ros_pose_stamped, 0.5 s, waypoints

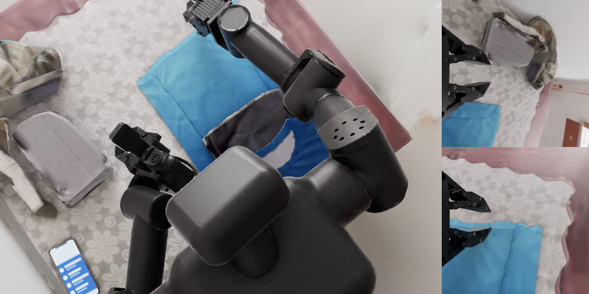R 568 -270 40, 30 5 -95, -94 -16 -30, 36. L 380 75 161, 61 20 -76, 31 -95 0, 41. Camera 54 25 1505, 13 -10 -99, -60 -80 0
right_pose: {position: {x: 0.5684, y: -0.2698, z: 0.0396}, orientation: {x: -0.753, y: 0.639, z: -0.101, w: 0.116}}
right_gripper: {position: 0.0363}
left_pose: {position: {x: 0.3798, y: 0.0753, z: 0.1614}, orientation: {x: -0.927, y: -0.149, z: -0.339, w: 0.052}}
left_gripper: {position: 0.0409}

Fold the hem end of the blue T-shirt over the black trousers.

right_pose: {position: {x: 0.5679, y: -0.2689, z: 0.0230}, orientation: {x: -0.753, y: 0.640, z: -0.101, w: 0.116}}
left_pose: {position: {x: 0.3798, y: 0.0755, z: 0.1613}, orientation: {x: -0.927, y: -0.149, z: -0.339, w: 0.052}}
left_gripper: {position: 0.0416}
